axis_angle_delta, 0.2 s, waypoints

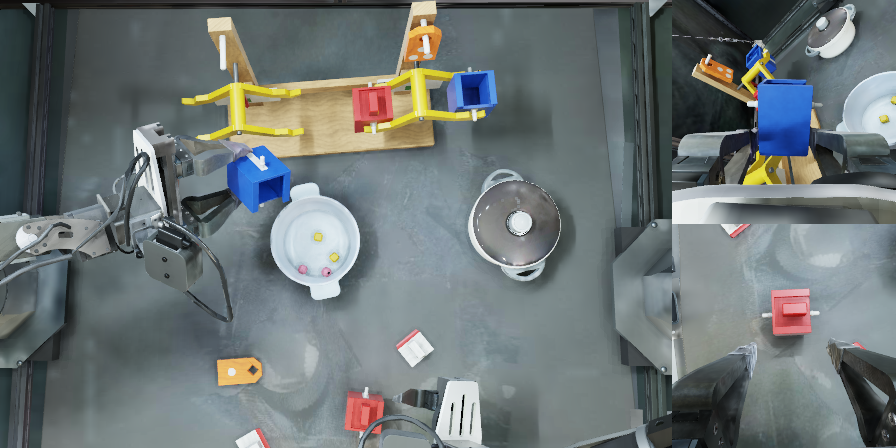R -161 -76 97, 6 57 -82, 99 -12 -1, 58. L 132 103 204, 36 -81 -45, -71 8 -70, 40. Camera -2 -9 857, 12 1 -99, 1 -100 -1

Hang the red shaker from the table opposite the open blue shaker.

right gripper: 5.9
left position: 0.7 1.1 0.9; rotation: -0.41 0.87 -0.26 4.2; gripper: 0.0
